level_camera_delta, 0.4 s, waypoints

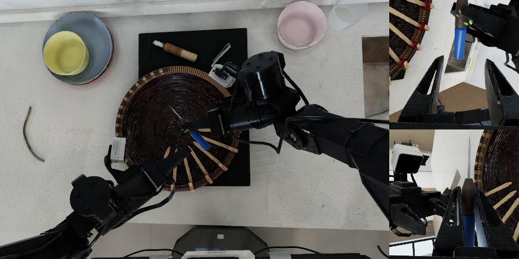R -61 531 37, -93 33 -15, 29 92 25, 13. L -75 512 -23, 72 39 57, 30 -92 25, 42. Camera 706, -10 99 5, 100 10 0

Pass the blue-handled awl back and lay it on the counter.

R500500500500500500487 L538523521501499501501
